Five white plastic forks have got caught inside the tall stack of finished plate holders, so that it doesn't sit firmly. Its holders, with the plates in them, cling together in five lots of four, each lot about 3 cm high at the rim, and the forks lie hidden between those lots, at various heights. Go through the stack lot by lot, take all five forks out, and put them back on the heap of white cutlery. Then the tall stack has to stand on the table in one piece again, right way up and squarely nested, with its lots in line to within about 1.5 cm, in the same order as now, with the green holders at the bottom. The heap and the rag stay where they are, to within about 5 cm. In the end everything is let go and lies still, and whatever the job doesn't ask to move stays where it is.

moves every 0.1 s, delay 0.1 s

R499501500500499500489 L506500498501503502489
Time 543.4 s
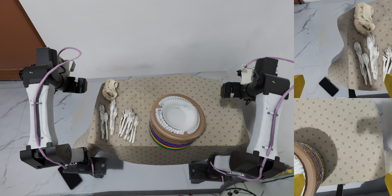C559 R601664360504589545600499492092 L422665367501589545600501495092

R497502501500498501489 L512501496503507503489
R494504501500497502494 L523501492506513506494
R492506502500495502500 L530499489509518509500
R488509503501492503500 L534497488511521511500
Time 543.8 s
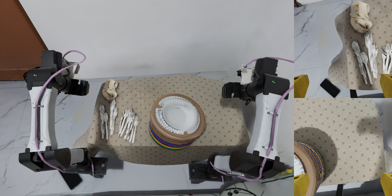C559 R600665360503590543600500493084 L431667364504587548598506481084

R485508505502490504500 L533497490511521511500
R482508506503489505500 L531498491511520512500
R480505507504488505500 L531499493511520512500
R479506507504488505500 L531499493512520512500
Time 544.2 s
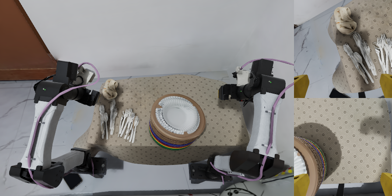C559 R597669361497591542600504500084 L442667359508583555591517461084

R479505506505488505500 L530498493512520512500
R480505506505488506500 L530497493513519512500
R480505505505487506500 L530497494513519512500
R479504506505487506500 L530497494513519512500
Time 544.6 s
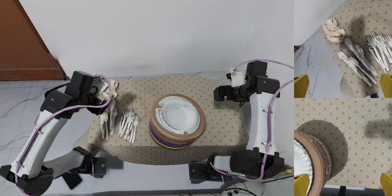C559 R592673362488590542599508510084 L454668355515578560575531442084

R478505506505487506500 L530497494513518511500
R478505505505487506500 L530497495513518511500
R479505505505487506500 L531497494513518511500
R479505505505487506500 L531496495514518511500
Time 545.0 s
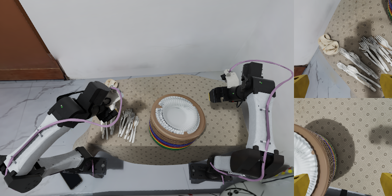C559 R587676364479589541597513522084 L467669350523573564553546429084

R478505506505487506500 L532496494514518511500
R478506506505487506500 L532497495513518511500
R478506506504487507500 L533498495513519511500
R479507506504487507500 L533498495513519511500
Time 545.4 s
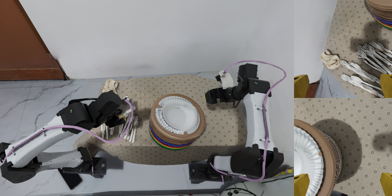C559 R582679365471587541593516532084 L479669345531569566530559425084

R479508506503487507500 L535498494513520511500
R478511506502487507500 L536498494513520510500
R478511506502487507500 L537498493513521510500
R478511506502487507500 L536499492513521510500
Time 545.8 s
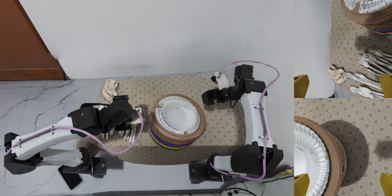C559 R578682366464585538589519541084 L489670342538566565509567427084

R478510506502487507500 L537499491513521510500
R478510505502487508500 L537501489513522510500
R478511505502487508500 L536502488513522510500
R479510504502487508500 L535504487513522510500
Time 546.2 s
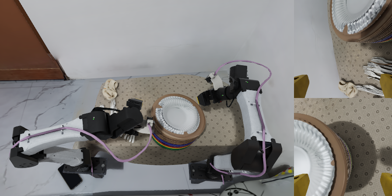C559 R573686368456583534583523551084 L502672336547563561482575437084

R480509504502488507500 L533504487512521509500
R483506503502490506500 L525502491510516507500
R486504502502492505500 L521502492508514505500
R488503501501493505500 L518503491507512504500
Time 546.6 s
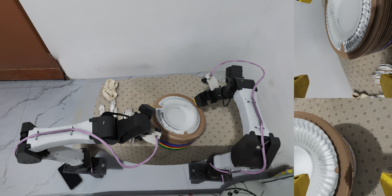C559 R570687369451581532579525557084 L509673333552562559467578447084

R489503500501494505500 L517504490506512504500
R490504500500495505500 L516505490505511504500
R490503499500495505500 L513504492504509503500
R491503499500496504500 L512504493503508503500
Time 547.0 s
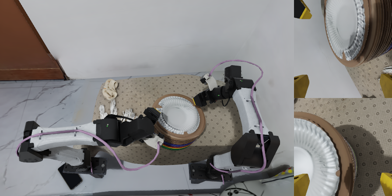C559 R568688370449580532577525559084 L512675330555561557459579455084

R491503499500496504500 L512504493502507502500
R491504499499496504500 L512504492502507502500
R491504499499496504500 L511504492502507502500
R491503499499496504500 L509503493502506502500
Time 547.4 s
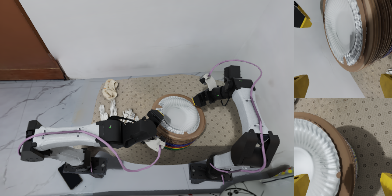C559 R568688370448580531576526560084 L515676328557561555454579459084

R492502499500496504500 L507503495501505501500
R493501498500497504500 L505502496500503500500
R493501498500497504500 L504502497
R494502498499497504500 L504501497
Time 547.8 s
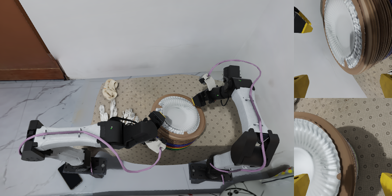C559 R567689370447579531575526561084 L515676328557561555452579461084

R495501498499498503500 L504501497
R496501499 L503501497
R497501499 L502502498
L501501499
